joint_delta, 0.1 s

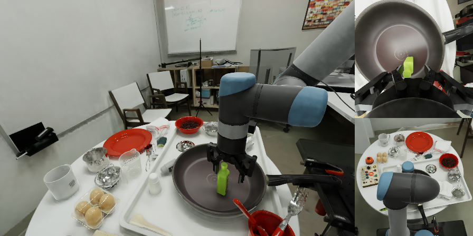R joints -195 -75 133 -148 -90 90, 437 17 97, 0 0 -100, -96 27 0, 64. Camera 443 386 473, 33 -83 -44, -94 -33 -8

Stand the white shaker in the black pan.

R505448471584500505499
